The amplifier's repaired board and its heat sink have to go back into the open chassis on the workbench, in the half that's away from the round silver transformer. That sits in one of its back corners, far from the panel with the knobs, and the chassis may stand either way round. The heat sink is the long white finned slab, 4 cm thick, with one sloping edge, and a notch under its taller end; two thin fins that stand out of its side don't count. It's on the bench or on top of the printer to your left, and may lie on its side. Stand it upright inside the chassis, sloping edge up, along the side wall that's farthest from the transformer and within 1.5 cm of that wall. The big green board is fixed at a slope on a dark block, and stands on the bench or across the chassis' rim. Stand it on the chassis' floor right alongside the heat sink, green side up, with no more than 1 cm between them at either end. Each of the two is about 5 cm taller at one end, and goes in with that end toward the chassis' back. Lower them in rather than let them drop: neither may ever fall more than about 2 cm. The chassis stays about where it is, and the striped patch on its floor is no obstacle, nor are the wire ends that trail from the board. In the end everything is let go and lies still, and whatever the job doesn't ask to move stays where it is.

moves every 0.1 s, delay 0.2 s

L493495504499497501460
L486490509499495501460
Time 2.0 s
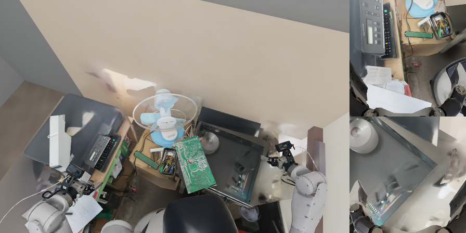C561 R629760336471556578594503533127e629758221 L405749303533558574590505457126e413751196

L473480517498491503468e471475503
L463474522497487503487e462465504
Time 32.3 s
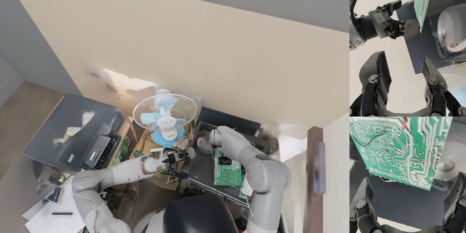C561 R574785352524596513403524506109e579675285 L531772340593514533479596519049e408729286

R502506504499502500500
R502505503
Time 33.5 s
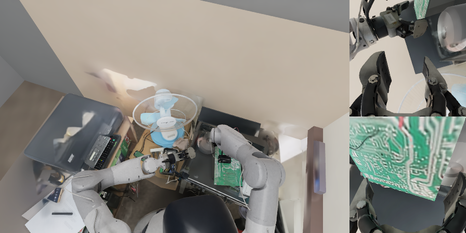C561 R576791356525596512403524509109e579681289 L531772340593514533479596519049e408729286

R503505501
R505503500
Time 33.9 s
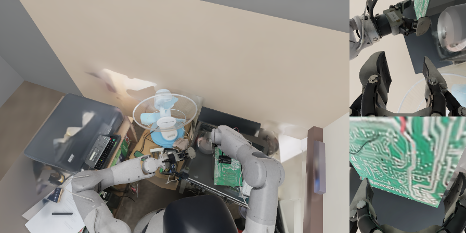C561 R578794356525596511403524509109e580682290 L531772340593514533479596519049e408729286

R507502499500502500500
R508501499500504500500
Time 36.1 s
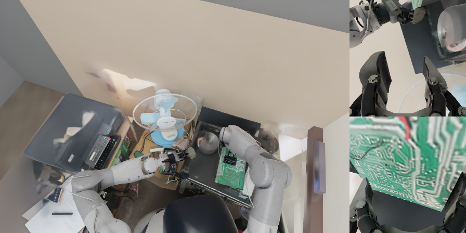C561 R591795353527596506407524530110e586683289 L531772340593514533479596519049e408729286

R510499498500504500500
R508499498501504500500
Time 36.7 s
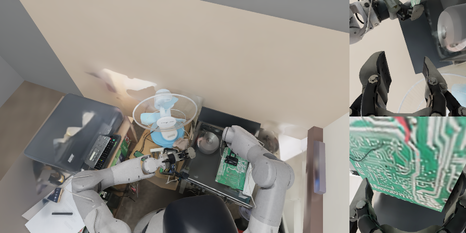C561 R594795352527596504410523536110e588683289 L531772340593514533479596519049e408729286

R508499498500503499500
R508499497500504500500
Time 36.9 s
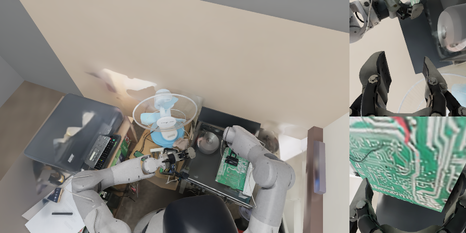C561 R595795352527596504411523538110e589683289 L531772340593514533479596519049e408729286

R509499497500504500500
R508499498500503500500
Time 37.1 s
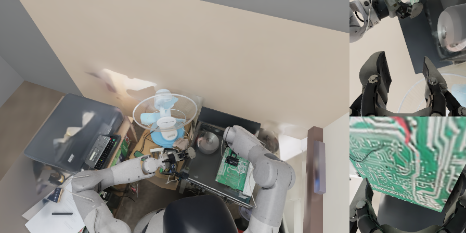C561 R596795351527596503412524540110e589683288 L531772340593514533479596519049e408729286

R507499497500504500500
R508499496500504500500e497497499
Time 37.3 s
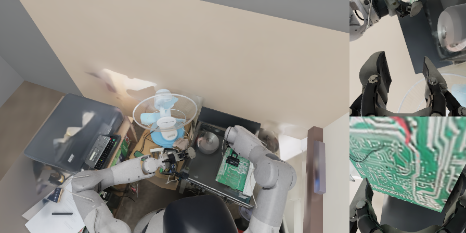C561 R598795351527596502412524542110e590683288 L531772340593514533479596519049e408729286

R509499496500504500500e496496499
R508499498500503499500
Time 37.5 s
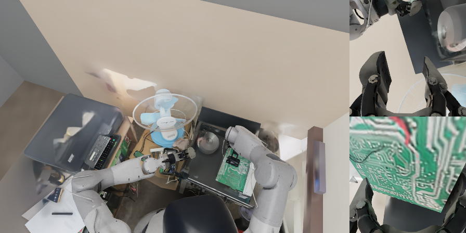C561 R598795350527596502414523544110e590683288 L531772340593514533479596519049e408729286

R505499499
R503499500
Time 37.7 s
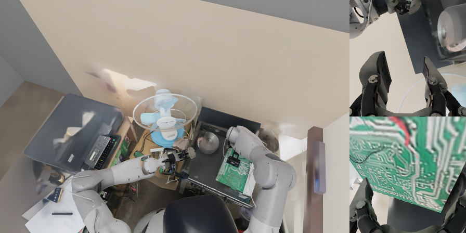C561 R600795349527596501415523546110e589683288 L531772340593514533479596519049e408729286

R502499500
R502499500
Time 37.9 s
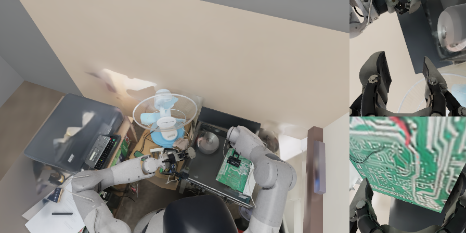C561 R600795349527596501415524547110e589683288 L531772340593514533479596519049e408729286

R502499500
R502499500
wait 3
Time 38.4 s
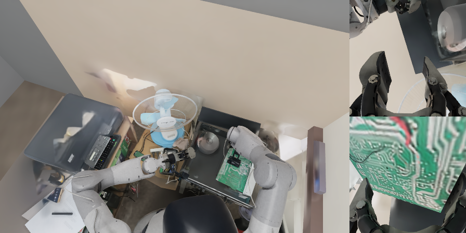C561 R601795349527596500415524547110e589683288 L531772340593514533479596519049e408729286

hold
R495492502
R491484504
R491469505
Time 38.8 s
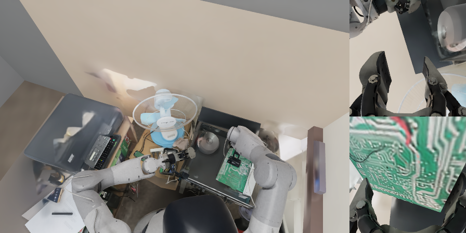C561 R601794349527596500415524547110e589682288 L531772340593514533479596519049e408729286

R493458505
R498453503
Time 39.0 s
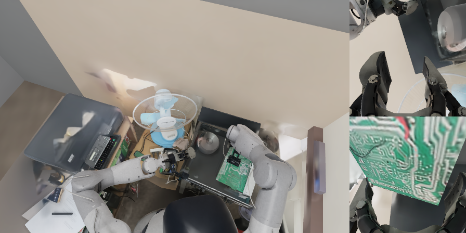C561 R599790349527596500416524548110e588680287 L531772340593514533479596519049e408729286

R501453501
R502459500
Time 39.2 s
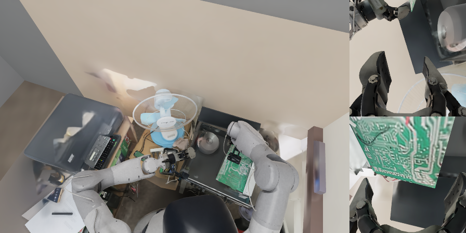C561 R598781350527596500415524548110e587675284 L531772340593514533479596519049e408729286

R502465501
R501477500
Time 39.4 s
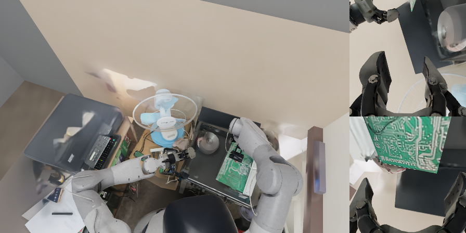C561 R599772350527596500415524548110e586671281 L531772340593514533479596519049e408729286

R501484500e491491494
R500492500e492495497
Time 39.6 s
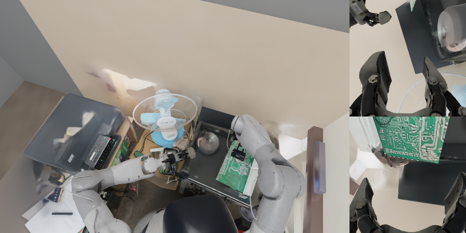C561 R599766350527596500415524548110e585668279 L531772340593514533479596519049e408729286

R501497500
hold
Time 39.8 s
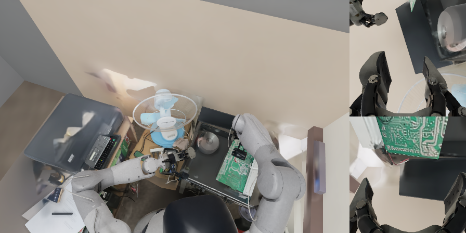C561 R599764350527596501415524548110e584666278 L531772340593514533479596519049e408729286

hold
hold
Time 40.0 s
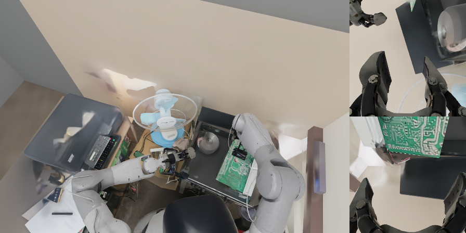C561 R599763350527596501415524548110e583666278 L531772340593514533479596519049e408729286

hold
hold
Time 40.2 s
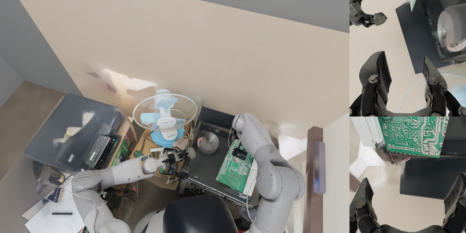C561 R599763350527596501415524548110e583666278 L531772340593514533479596519049e408729286

hold
hold
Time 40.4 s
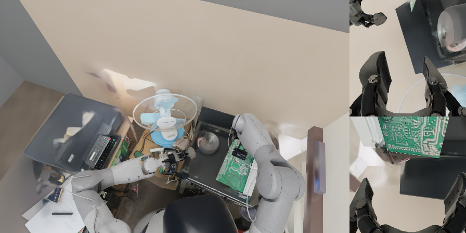C561 R599763350527596501415524548110e583666278 L531772340593514533479596519049e408729286

hold
hold
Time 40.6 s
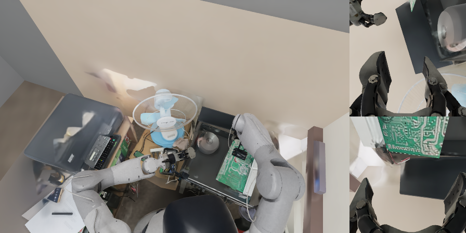C561 R599763350527596501415524548110e583666278 L531772340593514533479596519049e408729286

hold
hold
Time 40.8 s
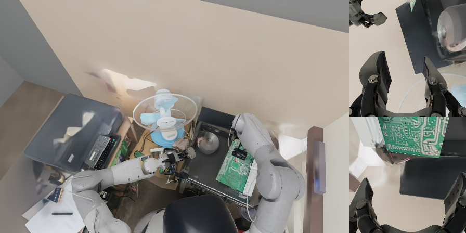C561 R599763350527596501415524548110e583666278 L531772340593514533479596519049e408729286

hold
hold
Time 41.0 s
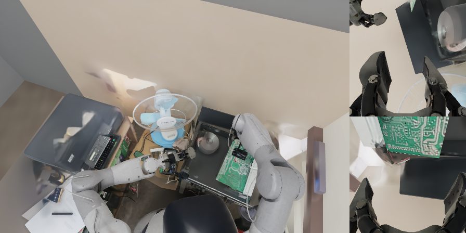C561 R599763350527596501415524548110e583666278 L531772340593514533479596519049e408729286

done
